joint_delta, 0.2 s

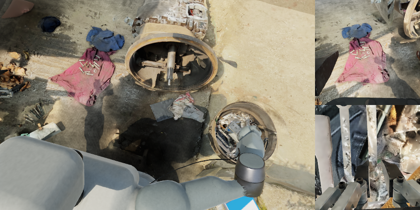R joints -11 34 -83 44 38 -3 -36, 363 -591 54, 4 -2 -100, 87 -49 4, 18. L joints 135 -52 -111 -122 -51 34 51, 295 461 545, 75 -29 -59, -36 -93 0, 101. Camera 138 -189 1389, 23 6 -97, 27 -96 0

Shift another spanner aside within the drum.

R497501500499501501502482
